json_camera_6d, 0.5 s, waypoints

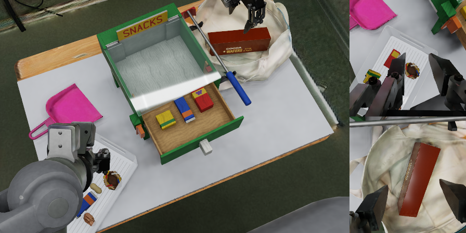R 166 -248 964, -9 38 92, -51 -81 29, 67. L -165 73 791, 3 -13 99, 100 4 -2, 30. Camera 979, 0 -39 -92
{"right": {"position": [0.166, -0.248, 0.964], "rotation": [-0.856, 0.441, -0.268, -0.508, -0.812, 0.286], "gripper": 0.067}, "left": {"position": [-0.165, 0.073, 0.791], "rotation": [0.040, -0.991, -0.128, 0.999, 0.043, -0.022], "gripper": 0.030}}

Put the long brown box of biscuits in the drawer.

{"right": {"position": [0.188, -0.262, 1.018], "rotation": [-0.977, 0.084, -0.198, -0.160, -0.899, 0.408], "gripper": 0.068}, "left": {"position": [-0.165, 0.073, 0.791], "rotation": [0.040, -0.991, -0.128, 0.999, 0.044, -0.023], "gripper": 0.031}}
